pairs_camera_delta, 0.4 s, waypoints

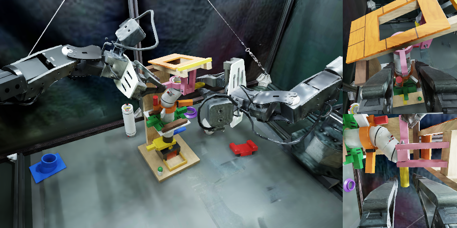R 74 -71 584, -70 -27 66, -11 -87 -48, 22. L -30 -74 578, 79 11 61, 43 60 -67, 31. Camera 633, 1 -74 -67

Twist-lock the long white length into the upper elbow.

R: position x=+28 y=+7 z=-24 rotation rx=-0.9 ry=-0.6 rz=+0.3 grip=+1 | L: position x=-13 y=-1 z=-9 rotation rx=-0.1 ry=+0.1 rz=-0.4 grip=+30
